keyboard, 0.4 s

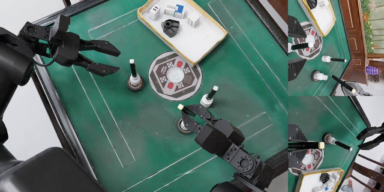R 126 776 213, -43 64 63, 58 -34 74, 16. L -86 788 376, 88 47 -3, -3 0 -100, 46. Camera 968, 0 95 32, 100 0 0

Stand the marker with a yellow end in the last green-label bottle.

R> d16 s3 k3 e8 j20 x16 L> x1
